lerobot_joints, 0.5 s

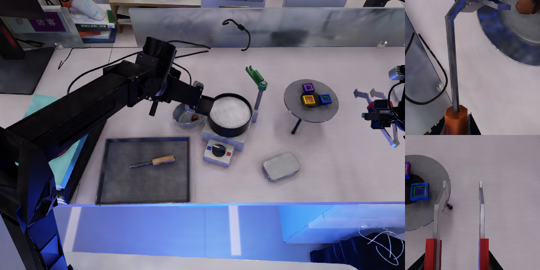R joints -20 80 71 -38 -15 -16, 382 -383 209, 68 3 -73, 5 -100 1, 44. L joints -23 111 92 -27 -11 93, 497 116 146, 65 -11 -75, -68 34 -65, 16. Camera -2 9 722, 51 2 -86, 4 -100 0
{"right_j1.pos": -19.6, "right_j2.pos": 79.7, "right_j3.pos": 70.6, "right_j4.pos": -37.8, "right_j5.pos": -15.3, "right_j6.pos": -16.1, "right_grip.pos": 50, "left_j1.pos": -23.5, "left_j2.pos": 111.0, "left_j3.pos": 91.9, "left_j4.pos": -27.4, "left_j5.pos": -10.6, "left_j6.pos": 92.7, "left_grip.pos": 18}

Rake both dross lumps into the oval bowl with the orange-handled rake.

{"right_j1.pos": -19.6, "right_j2.pos": 79.7, "right_j3.pos": 70.6, "right_j4.pos": -37.8, "right_j5.pos": -15.3, "right_j6.pos": -16.1, "right_grip.pos": 47, "left_j1.pos": -19.9, "left_j2.pos": 105.6, "left_j3.pos": 86.1, "left_j4.pos": -26.1, "left_j5.pos": -7.9, "left_j6.pos": 93.3, "left_grip.pos": 0}
